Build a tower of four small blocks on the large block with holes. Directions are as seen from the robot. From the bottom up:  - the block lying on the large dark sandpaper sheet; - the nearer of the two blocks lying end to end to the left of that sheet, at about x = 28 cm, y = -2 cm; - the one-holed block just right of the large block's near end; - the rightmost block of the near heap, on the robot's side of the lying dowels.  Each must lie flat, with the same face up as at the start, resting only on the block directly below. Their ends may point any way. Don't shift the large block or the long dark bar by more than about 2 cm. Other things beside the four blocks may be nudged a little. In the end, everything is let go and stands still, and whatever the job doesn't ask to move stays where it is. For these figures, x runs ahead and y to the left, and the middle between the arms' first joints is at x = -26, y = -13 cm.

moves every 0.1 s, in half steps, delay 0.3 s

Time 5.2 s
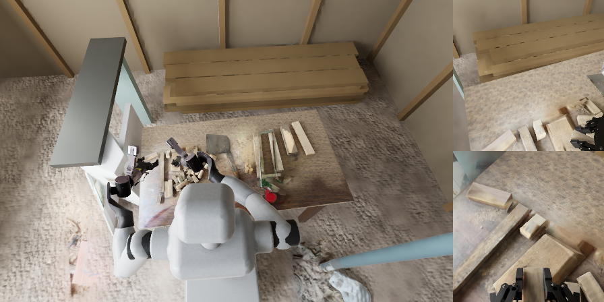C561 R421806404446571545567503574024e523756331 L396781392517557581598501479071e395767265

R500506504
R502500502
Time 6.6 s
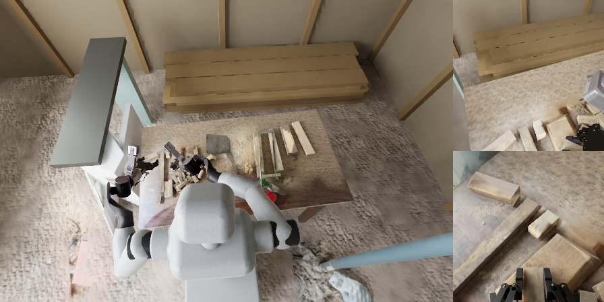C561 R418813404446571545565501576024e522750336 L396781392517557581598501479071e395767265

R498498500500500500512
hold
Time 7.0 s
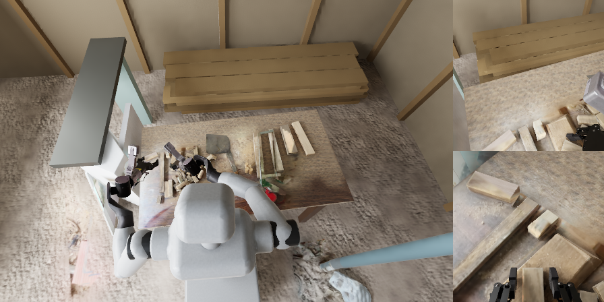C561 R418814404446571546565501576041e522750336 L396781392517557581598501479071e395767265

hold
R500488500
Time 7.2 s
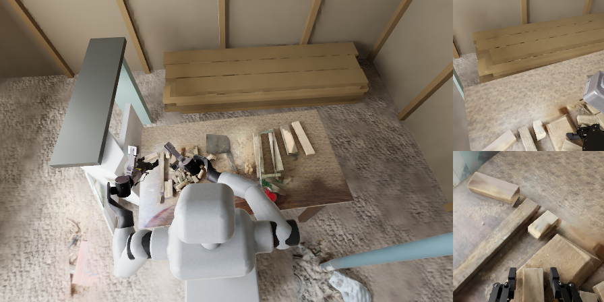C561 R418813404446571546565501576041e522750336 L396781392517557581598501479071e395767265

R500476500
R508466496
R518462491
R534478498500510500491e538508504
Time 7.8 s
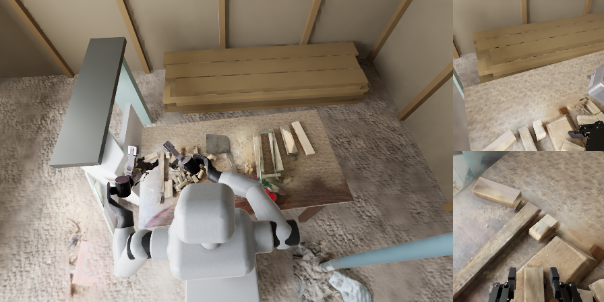C561 R419808403446571546565500576041e524750337 L396781392517557581598501479071e395767265

R573506513500544502500
R572510509498548502500
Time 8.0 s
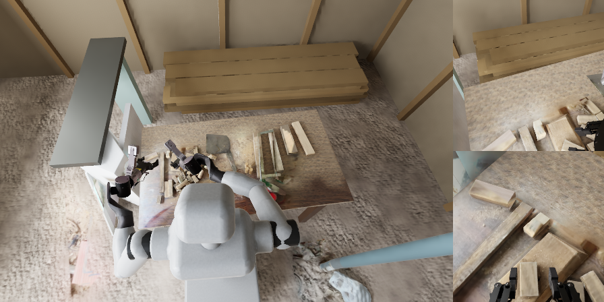C561 R423806404449571549569500572036e528751337 L396781392517557581598501479071e395767265

R572514509496548502500
R569518511496548502500
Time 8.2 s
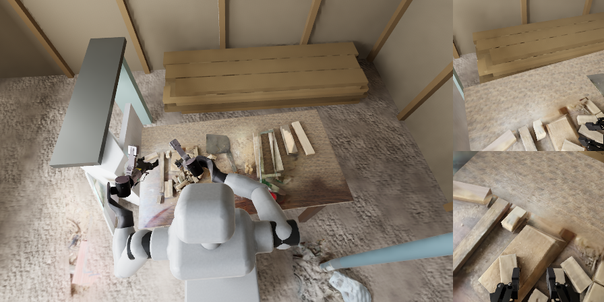C561 R432806406459570558581499558032e531755334 L396781392517557581598501479071e395767265

R569524513498548502500
R546530508498538502500
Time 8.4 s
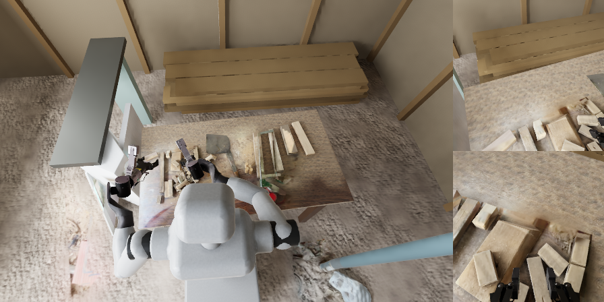C561 R438807408467570563589499546032e531758331 L396781392517557581598501479071e395767265

R528534505498526500500e484496499
R510526504498512500500e492490510
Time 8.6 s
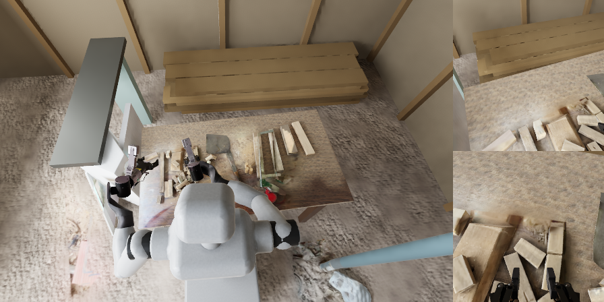C561 R446808410479570568595500530032e530760327 L396781392517557581598501479071e395767265

R504516508
R500508506
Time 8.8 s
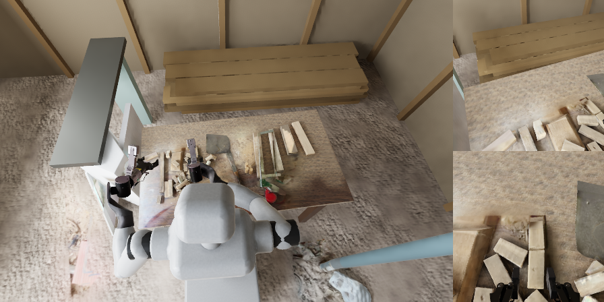C561 R450812410487570570598501517032e528761326 L396781392517557581598501479071e395767265

hold
hold
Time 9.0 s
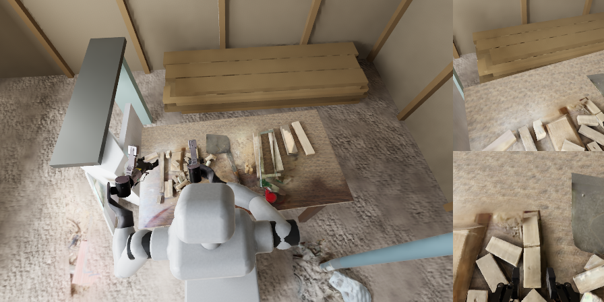C561 R451814411489571570599501514032e527761327 L396781392517557581598501479071e395767265

hold
hold
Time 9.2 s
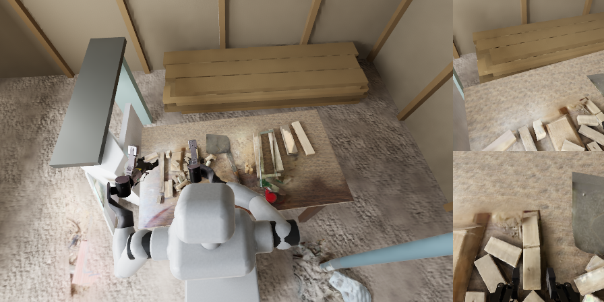C561 R451815411490571570599501514032e527760327 L396781392517557581598501479071e395767265

R498504500
R498510500
R498512502
R500512502
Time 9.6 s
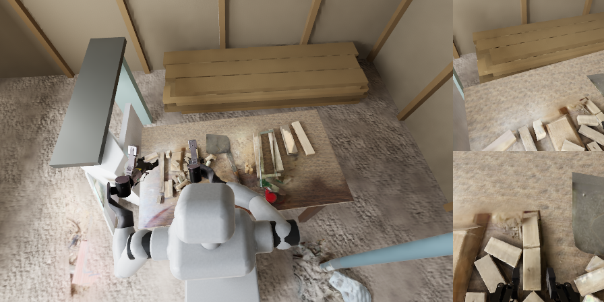C561 R451815411489571570599501514032e527760327 L396781392517557581598501479071e395767265

R500510502
R500510502e503488514
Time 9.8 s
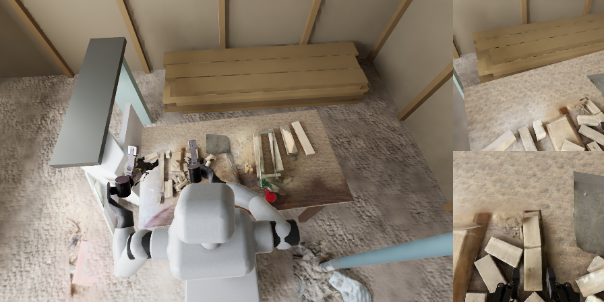C561 R451816411489571570599501514032e527760327 L396781392517557581598501479071e395767265

R500506502500500500485e503490516
R506498506502500498485
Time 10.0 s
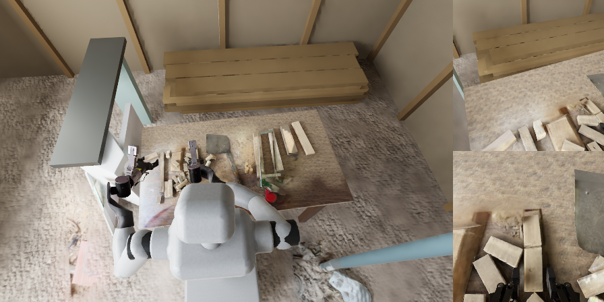C561 R451817412489571570599501514032e526760327 L396781392517557581598501479071e395767265

R504500502500500498491
hold
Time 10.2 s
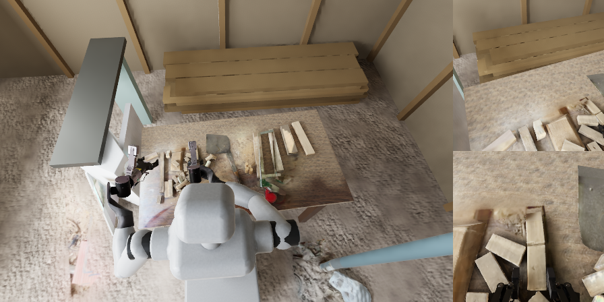C561 R450818411489571570599501515027e527759328 L396781392517557581598501479071e395767265

hold
hold
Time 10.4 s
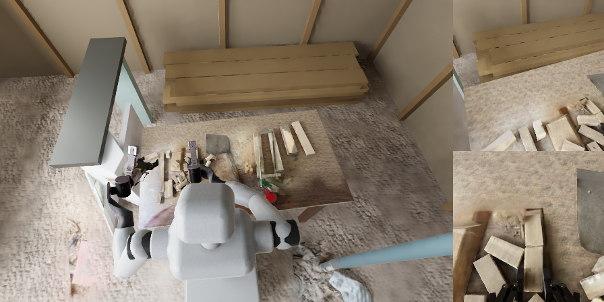C561 R450818412489571570599501515022e527759329 L396781392517557581598501479071e395767265

R502492500500500500506
R502480500
R498466500500492500500
R494454500500482500500
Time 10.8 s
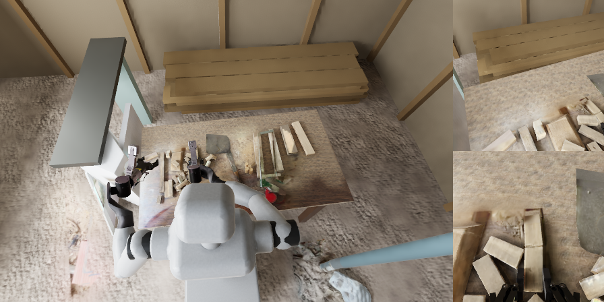C561 R451818412489571570599501515022e527759329 L396781392517557581598501479071e395767265

R468452494502466502500
R441452483502454502500
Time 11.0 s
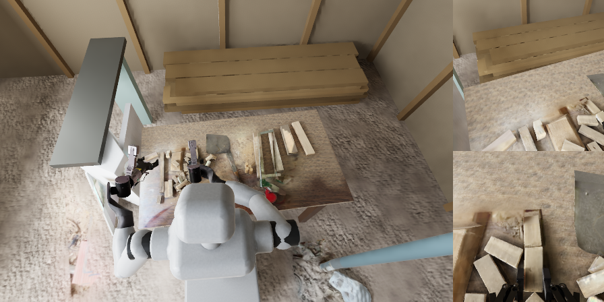C561 R450815411488571569599500517022e529759329 L396781392517557581598501479071e395767265

R427466475502452500500e514466537
R423476476502452500500e502462538
